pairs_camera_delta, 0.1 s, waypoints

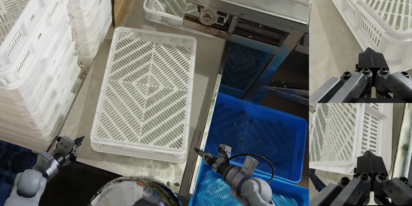R 163 182 1292, -59 -38 71, 62 35 70, 0. L -284 138 1308, 45 -45 77, 84 51 -19, 0. Camera 1324, 6 -44 -89

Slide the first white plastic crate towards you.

R: position x=-15 y=+8 z=+19 rotation rx=+0.0 ry=-0.2 rz=-0.1 | L: position x=+8 y=+14 z=+24 rotation rx=-0.2 ry=-0.1 rz=-0.1
